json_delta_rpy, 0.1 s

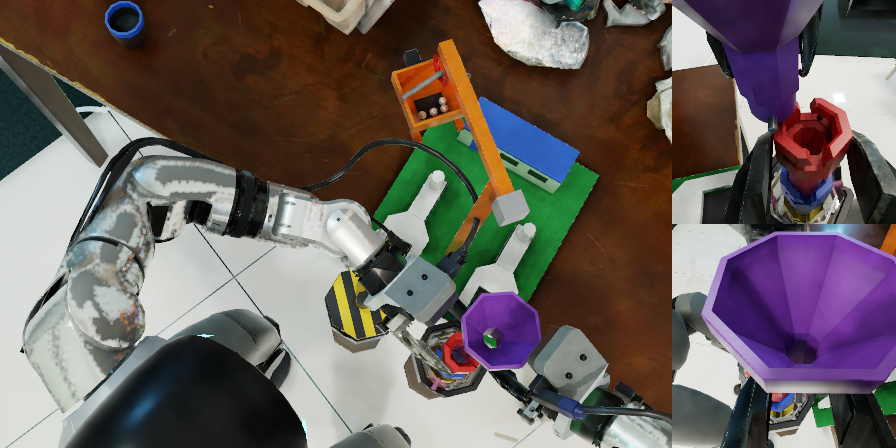R 247 -122 151, -1 91 -41, 100 -1 -4, 28. L 226 -103 103, -5 -97 -23, -100 5 0, 40. Camera 82 -61 987, 18 16 -97, 66 -75 0

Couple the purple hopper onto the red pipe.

{"right": {"position": {"x": -3.3, "y": 1.2, "z": -2.2}, "rotation": {"roll": 0.4, "pitch": 0.0, "yaw": 0.3}, "grip": 0.00}, "left": {"grip": 0.00}}
